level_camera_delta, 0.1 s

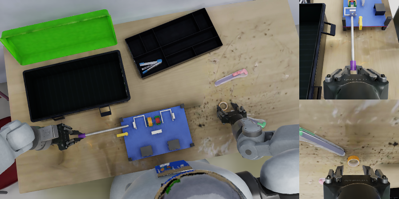R 290 1313 246, -11 82 56, -98 0 -20, 52. L -254 1297 127, 49 86 11, 22 0 -98, 16. Camera 1343, 0 98 20, 100 0 0

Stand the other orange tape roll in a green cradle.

R499507503500500500499 L500500500500500500484
